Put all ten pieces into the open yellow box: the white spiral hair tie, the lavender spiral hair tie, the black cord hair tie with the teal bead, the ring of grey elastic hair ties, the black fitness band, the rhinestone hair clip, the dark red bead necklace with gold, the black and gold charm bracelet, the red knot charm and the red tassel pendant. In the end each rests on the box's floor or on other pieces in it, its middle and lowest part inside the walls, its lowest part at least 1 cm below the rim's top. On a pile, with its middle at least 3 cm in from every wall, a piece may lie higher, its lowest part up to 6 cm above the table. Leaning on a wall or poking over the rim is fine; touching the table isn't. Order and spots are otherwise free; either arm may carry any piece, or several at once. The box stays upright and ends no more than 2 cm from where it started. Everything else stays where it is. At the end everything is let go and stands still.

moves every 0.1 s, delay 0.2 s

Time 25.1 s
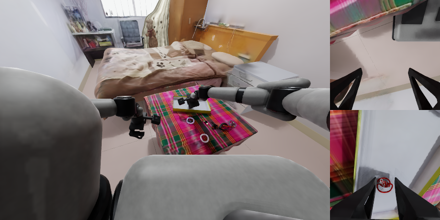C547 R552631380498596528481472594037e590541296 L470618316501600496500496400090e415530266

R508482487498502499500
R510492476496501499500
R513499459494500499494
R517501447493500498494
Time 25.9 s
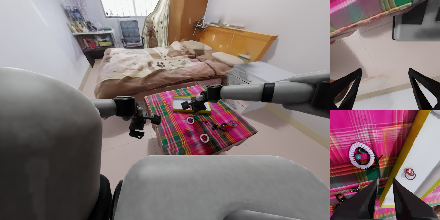C547 R556624351498599516477484596027e602528283 L470618316501600496500496400090e415530266

R519497434493500499500
R518497434493500499500
R517497443494500499500
R514497452495500499500
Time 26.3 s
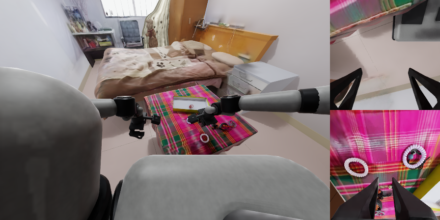C547 R562624323499600505474495597027e609520270 L470618316501600496500496400090e415530266

R510496470
R506497480
R503498492
R502499497
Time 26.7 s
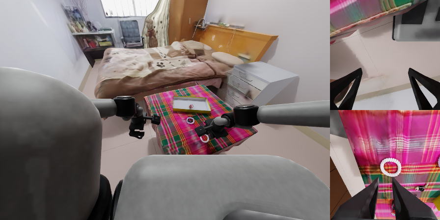C547 R564621310500600500474500596027e610514262 L469617317501600496501496400090e414528267

R502499501
hold
hold
hold
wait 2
